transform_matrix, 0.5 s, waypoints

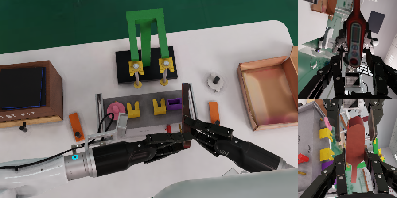R 440 -92 237, 56 83 -7, 27 -10 96, 32. L 396 -79 251, 18 -97 -18, 28 -12 95, 43. Camera 253 27 980, 34 -3 -94, -8 -100 0
right matrix: -0.782 0.275 0.559 0.440 0.555 -0.101 0.826 -0.092 0.284 0.956 -0.073 0.237; gripper: 0.032
left matrix: 0.943 0.281 0.176 0.396 0.218 -0.125 -0.968 -0.079 -0.250 0.952 -0.179 0.251; gripper: 0.043

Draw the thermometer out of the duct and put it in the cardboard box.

right matrix: -0.775 0.276 0.569 0.446 0.575 -0.066 0.815 -0.103 0.263 0.959 -0.107 0.233; gripper: 0.000
left matrix: 0.944 0.280 0.175 0.394 0.217 -0.124 -0.968 -0.067 -0.249 0.952 -0.177 0.253
